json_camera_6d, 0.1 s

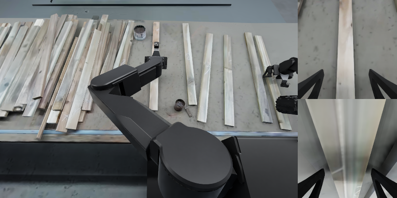R 780 -143 892, 4 25 97, -99 -12 8, 79. L 42 -220 849, 4 -24 97, 100 4 -3, 80. Camera 752, -1 -45 -89
{"right": {"position": [0.780, -0.143, 0.892], "rotation": [-0.140, 0.960, -0.242, -0.989, -0.125, 0.076], "gripper": 0.079}, "left": {"position": [0.042, -0.220, 0.849], "rotation": [0.032, -0.971, -0.238, 0.999, 0.040, -0.030], "gripper": 0.080}}

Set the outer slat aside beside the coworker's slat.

{"right": {"position": [0.784, -0.144, 0.891], "rotation": [-0.154, 0.958, -0.240, -0.987, -0.137, 0.084], "gripper": 0.081}, "left": {"position": [0.042, -0.220, 0.849], "rotation": [0.032, -0.971, -0.238, 0.999, 0.040, -0.030], "gripper": 0.081}}
